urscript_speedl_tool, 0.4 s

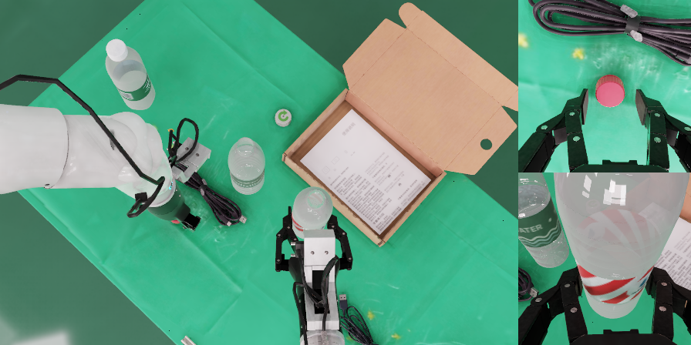R 85 1085 204, -2 53 85, 100 0 2, 59. L -153 1164 211, 0 100 0, 86 0 -51, 52. Camera 1181, 0 97 24, 100 0 0

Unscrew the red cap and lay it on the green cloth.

speedl(in_tool([-0.034, -0.005, 0.023, 0.01, 0.00, -0.01]), a=5) # right
rq_move(213) # right
speedl(in_tool([0.000, -0.001, -0.060, 0.00, 0.00, 0.00]), a=5) # left
rq_move(131) # left
